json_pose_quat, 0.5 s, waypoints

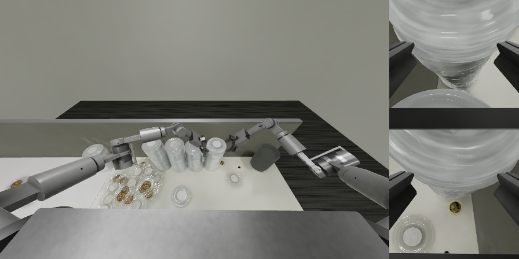R 631 -247 319, 12 51 -85, 99 -11 7, 74. L 633 -96 314, 12 -63 -77, -99 -9 -8, 74. Base. Camera 105 2 1042, 71 1 -71, 1 -100 0
{"right": {"position": [0.631, -0.247, 0.319], "rotation": [0.154, -0.710, -0.648, -0.226], "gripper": 0.074}, "left": {"position": [0.633, -0.096, 0.314], "rotation": [0.200, 0.684, -0.644, 0.278], "gripper": 0.074}, "base": [0.000, 0.000, 0.000]}

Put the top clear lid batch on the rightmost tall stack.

{"right": {"position": [0.627, -0.251, 0.325], "rotation": [0.155, -0.707, -0.652, -0.224]}, "left": {"position": [0.629, -0.094, 0.326], "rotation": [0.204, 0.684, -0.642, 0.281]}, "base": [-0.001, -0.001, 0.000]}
